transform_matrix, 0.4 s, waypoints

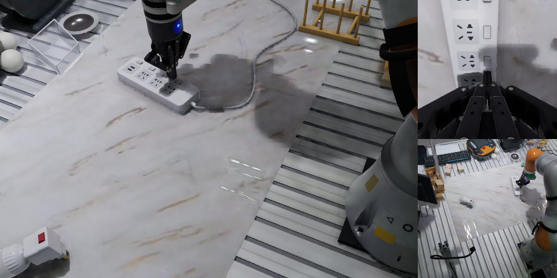R 563 -134 50, 0 0 -100, -21 -98 0, 0. Camera 88 554 743, 33 -58 -74, -89 -45 -4
matrix: 0.977 -0.212 0.001 0.563 -0.212 -0.977 0.000 -0.134 0.001 0.000 -1.000 0.050; gripper: 0.000

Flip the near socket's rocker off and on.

matrix: 0.977 -0.213 0.002 0.556 -0.213 -0.977 -0.004 -0.133 0.003 0.003 -1.000 0.046
